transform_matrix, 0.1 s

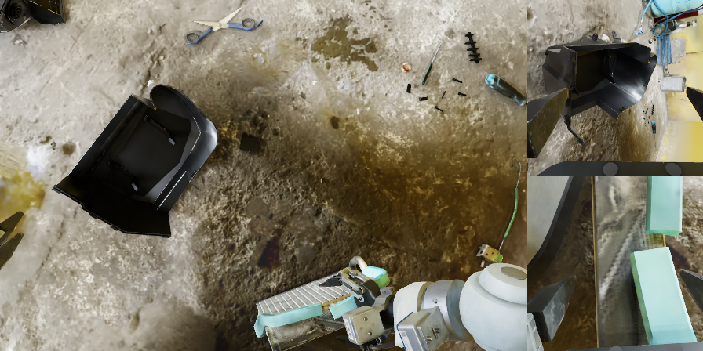R 168 -185 185, -15 48 -87, 95 31 0, 93. L 320 297 268, 80 -41 -44, 28 -39 87, 100. Camera 306 8 878, 14 -11 -98, -1 -99 11
right matrix: -0.268 0.951 -0.152 0.168 0.824 0.308 0.475 -0.185 0.499 0.002 -0.867 0.185; gripper: 0.093
left matrix: 0.533 0.285 0.797 0.320 0.823 -0.392 -0.410 0.297 0.196 0.875 -0.443 0.268; gripper: 0.100

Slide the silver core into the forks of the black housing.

right matrix: -0.268 0.952 -0.149 0.168 0.824 0.306 0.476 -0.185 0.499 0.004 -0.867 0.186; gripper: 0.094
left matrix: 0.531 0.284 0.798 0.320 0.824 -0.391 -0.409 0.297 0.196 0.875 -0.442 0.268; gripper: 0.101
